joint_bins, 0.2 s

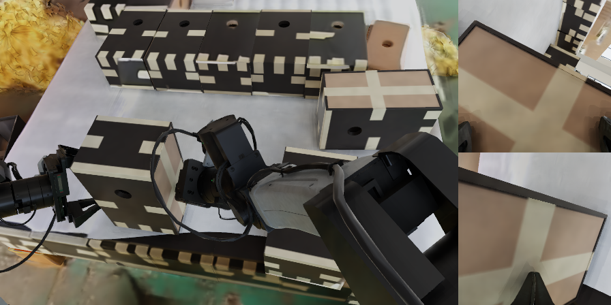R joints 46 130 76 13 -26 46, 335 219 123, 17 79 -58, 28 -61 -75, 0. L joints 49 126 68 -46 65 -8, 325 374 126, 62 -67 -41, 55 -1 84, 91. Camera 59 3 659, 55 22 -81, 22 -97 -11

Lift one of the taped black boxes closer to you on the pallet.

129 130 128 130 126 128 0 130 132 128 131 126 129 237
